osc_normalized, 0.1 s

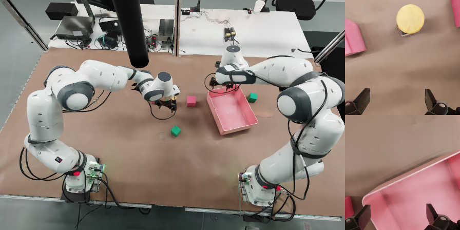R 544 -308 142, -1 -4 -100, -9 -100 4, 85. L 398 51 73, -1 0 -100, -27 -96 0, 85. Camera -174 -23 1133, 45 2 -89, 6 -100 1

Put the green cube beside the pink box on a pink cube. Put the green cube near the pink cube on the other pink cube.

[0.010, -0.069, -0.002, -0.001, 0.001, -0.008, -1.00, -0.037, -0.026, -0.004, 0.000, -0.005, -0.023, -0.99]
